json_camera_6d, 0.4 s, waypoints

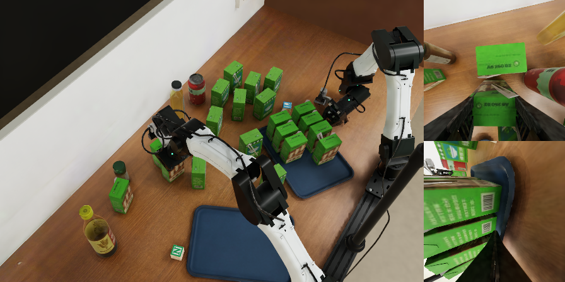R 371 -47 1356, -74 66 12, 40 29 87, 0. L -125 51 1202, -29 28 92, 73 -56 40, 53. Camera 1101, 0 -58 -82
{"right": {"position": [0.371, -0.047, 1.356], "rotation": [-0.535, -0.695, 0.481, 0.399, 0.294, 0.868], "gripper": 0.000}, "left": {"position": [-0.125, 0.051, 1.202], "rotation": [-0.625, -0.780, 0.043, 0.726, -0.560, 0.399], "gripper": 0.053}}

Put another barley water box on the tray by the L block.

{"right": {"position": [0.380, -0.037, 1.362], "rotation": [-0.563, -0.665, 0.490, 0.443, 0.257, 0.859], "gripper": 0.000}, "left": {"position": [-0.133, 0.003, 1.095], "rotation": [-0.595, -0.803, -0.041, 0.727, -0.559, 0.399], "gripper": 0.031}}
